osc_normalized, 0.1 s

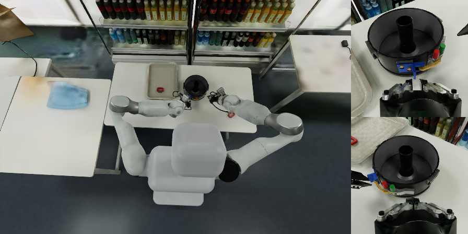R 546 -197 87, 50 37 -78, 60 -80 1, 0. L 530 -57 41, 54 -33 -78, -56 -83 -4, 16. Camera -42 17 1303, 32 2 -95, 3 -100 -1

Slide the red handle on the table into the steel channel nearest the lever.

[-0.033, -0.057, 0.000, 0.000, 0.000, 0.000, 1.00, -0.012, 0.002, 0.037, -0.002, -0.005, -0.001, 0.63]
